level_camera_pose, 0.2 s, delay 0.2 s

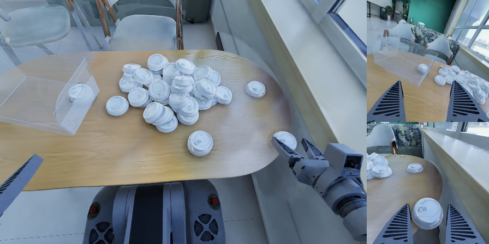R 367 517 215, 4 57 82, 100 0 -5, 90. L -342 359 84, -4 35 93, 94 -32 16, 119. Camera 545, 2 88 48, 100 -3 0
R592629304504557582600500495090 L414590271496535593594468516119

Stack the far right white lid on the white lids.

R592630305505557582600500494055
